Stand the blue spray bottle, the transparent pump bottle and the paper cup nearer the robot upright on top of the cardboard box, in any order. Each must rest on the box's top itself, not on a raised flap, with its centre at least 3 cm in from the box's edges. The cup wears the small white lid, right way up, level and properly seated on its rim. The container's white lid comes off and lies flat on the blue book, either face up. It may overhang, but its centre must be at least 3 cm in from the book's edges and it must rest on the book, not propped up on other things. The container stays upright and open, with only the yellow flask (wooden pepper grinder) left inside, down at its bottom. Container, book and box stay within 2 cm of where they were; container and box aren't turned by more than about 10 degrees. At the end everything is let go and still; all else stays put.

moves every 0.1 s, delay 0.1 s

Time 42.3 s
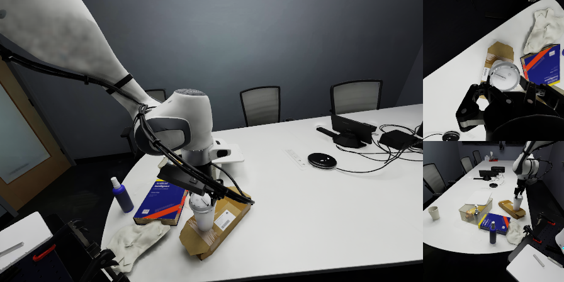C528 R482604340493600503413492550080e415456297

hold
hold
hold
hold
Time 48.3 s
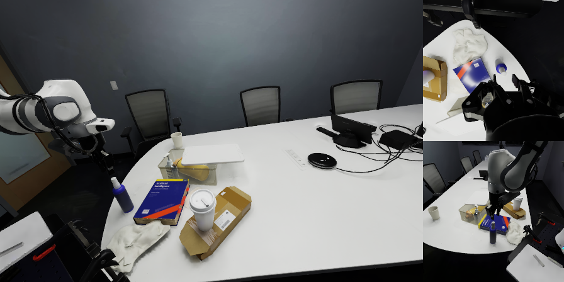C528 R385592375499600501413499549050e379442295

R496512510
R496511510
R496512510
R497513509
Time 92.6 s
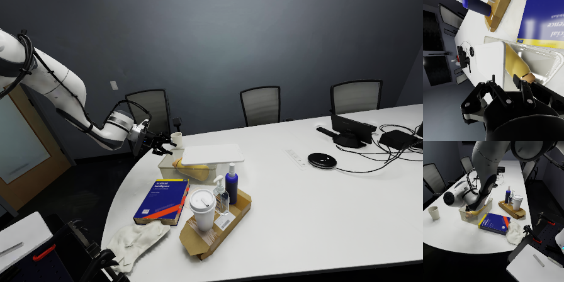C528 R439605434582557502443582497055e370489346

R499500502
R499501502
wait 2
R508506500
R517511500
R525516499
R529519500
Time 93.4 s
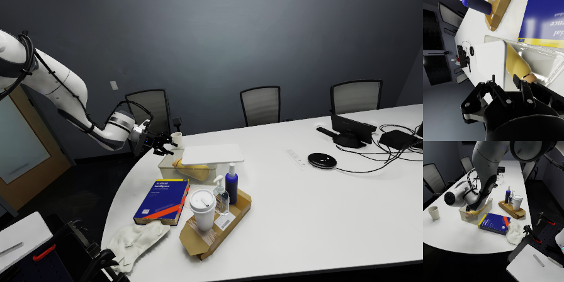C528 R442607434582557503443582496055e371490346

R522515501
R518514503
R515512504
R510509504
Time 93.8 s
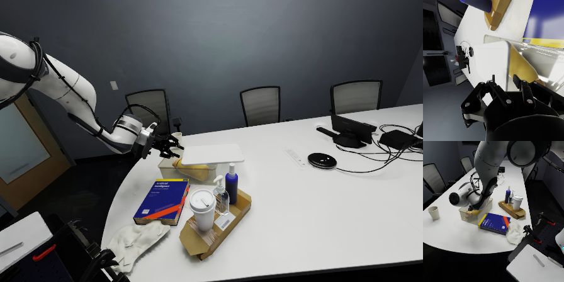C528 R449612434582558502443582496055e374494347

R510509504
R510508504
R508506503
R508506503
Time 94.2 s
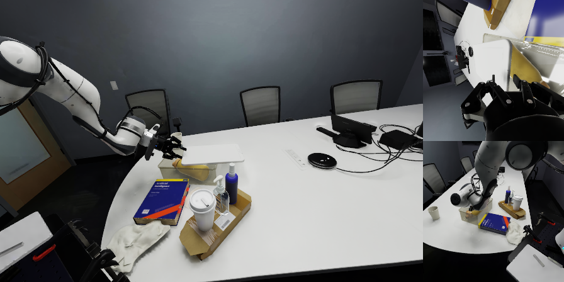C528 R452614434582557503443582496055e375496348

R508506503
R506505503
R507505503
R507506502
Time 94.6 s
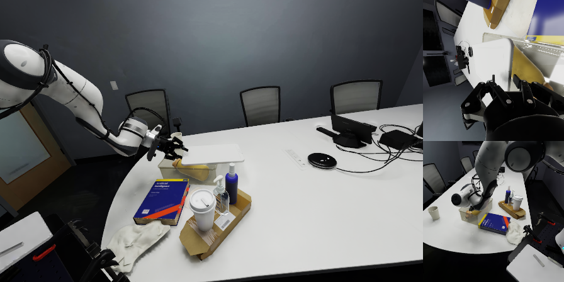C528 R453615434582557503443582497055e376498349

R506505502
R505504502
R503502502
R501501502
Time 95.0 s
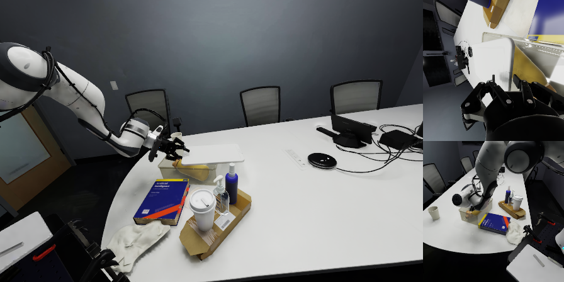C528 R455616434582557503443582497055e377499349

R501501502
R501501502
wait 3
R501501501501500500460
R501500501501500500460
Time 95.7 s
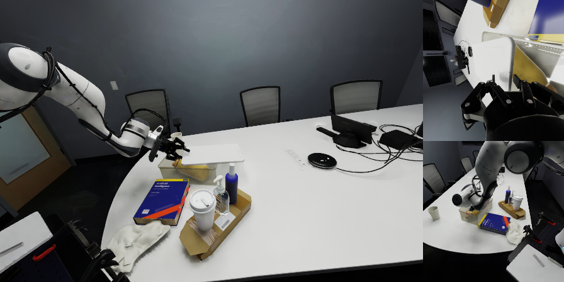C528 R455616435582557503443582497052e377499349

R500500501501500500460
R500500501501500500460
R500500500501500500468
R500501500501500500474
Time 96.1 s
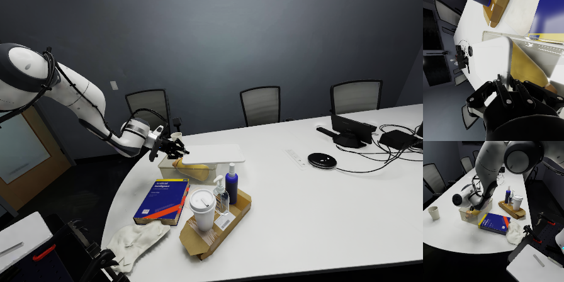C528 R455616435582557503443582496026e377499349

R499502499501501501474
R498502499501501501474
R498502499
R498502499
R498502499
R498502499
R499493499501501497490
R500484499501500494490
R501471498501500488490
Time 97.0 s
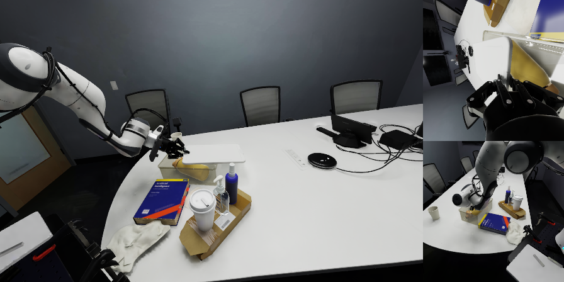C528 R456615435583556504444583497025e376499349

R501460497500500483490
R499452496500501479476
R496450494500501477479
R485453492500501479483
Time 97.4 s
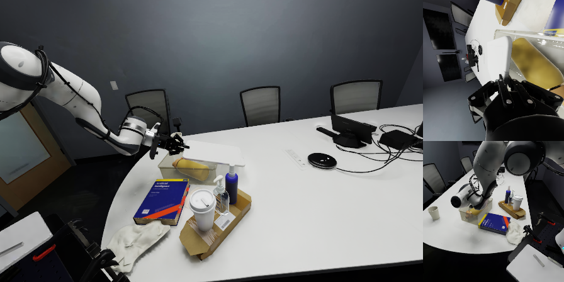C528 R457604437591541505459591499015e371499349

R475457490500501481485
R466461485499501484486
R461463481499502486486
R458464477499502488490
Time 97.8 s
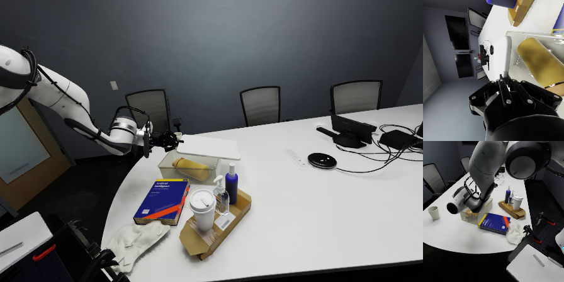C528 R449596437596527505473596500014e362498348

R470470478499503491490
R471474472499504494490
R471479466498505495490
R466482460498506496490
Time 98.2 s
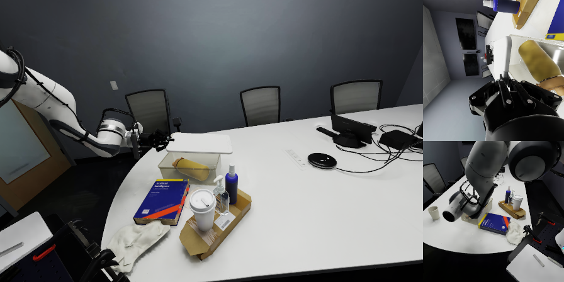C528 R439592434598519505481598500014e355496346

R471484463498506498490
R467487461498506499490
R466489457498507500490
R463491453498508500490
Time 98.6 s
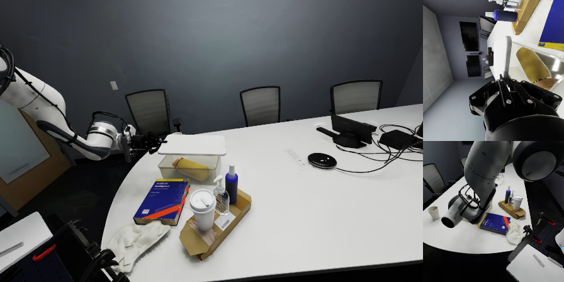C528 R430592428598517503483598501014e350494344

R471490459498507500490
R469489459499507500490
R468489457499507500490
R464490453498507500490
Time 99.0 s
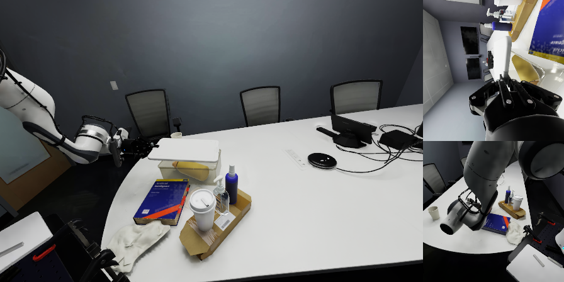C528 R421594420598518499482598502014e345492342

R471489460498506500490
R470489459498506499490
R469489457498507499490
R471489459498507500490
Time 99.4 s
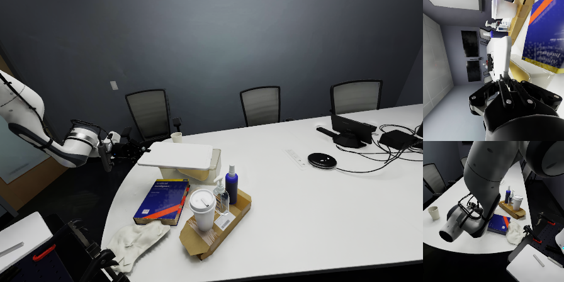C528 R412595413598518495482598502014e342490340

R469489458498507500490
R468488458498507500490
R469488458498506499490
R470488460498506499490
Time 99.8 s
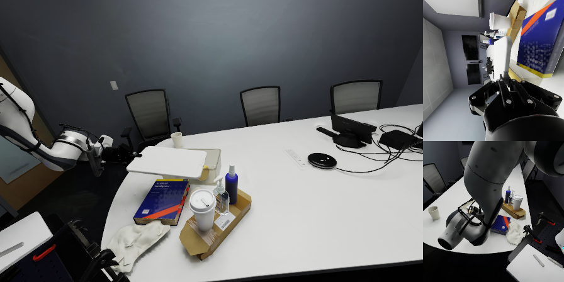C528 R403597405598518491482598503014e339489338

R474487463498506499490
R478487465498506499490
R482486468498505499490
R484486470498505499490
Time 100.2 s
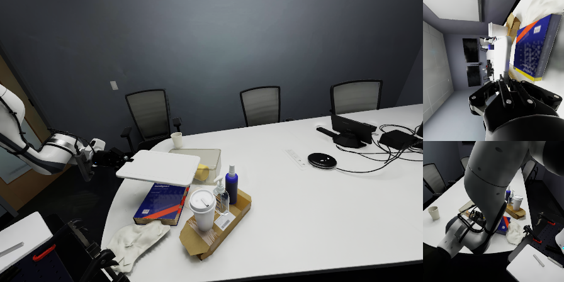C528 R396598400598518489482598504014e336488336

R486485472498504499490
R487485474498504499490
R488484475498504499490
R489484475498504499490
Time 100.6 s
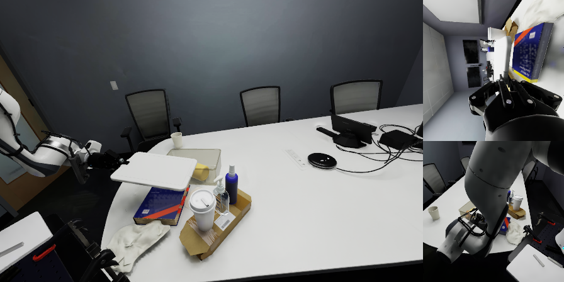C528 R392598397598518488482598504014e335488336

R489484475498504499490
R490485476498504499490
R492484477498504499490
R492484478498504499490
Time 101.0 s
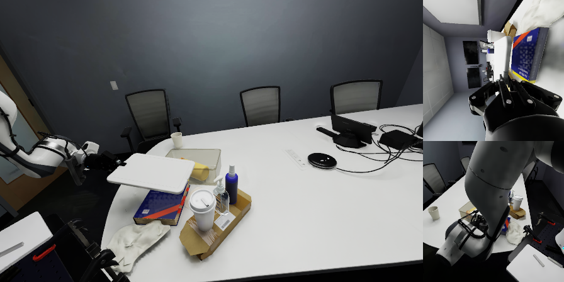C528 R390599395597519487482598504014e334488335

R491484477498504499490
R492484478498504499490
R493484480498503499490
R495483481498503499490
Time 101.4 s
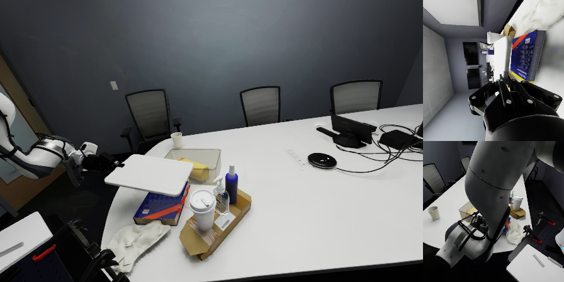C528 R388599393597519486482598505014e334488335

R497483482497503499490
R497483482497503499490
R497483482497503499490
R497483482497503499490
R497483482497503499490
R497485486498502499490
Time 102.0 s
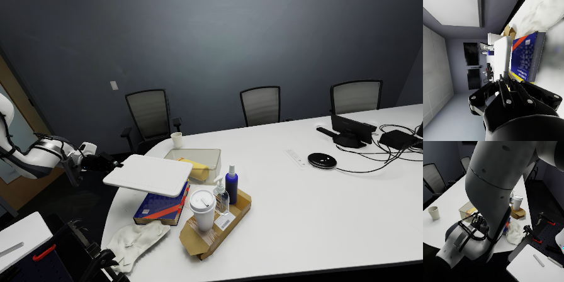C528 R388597391597518484483598504014e333486334

R498489491
R499494495
R501498498
R502500499
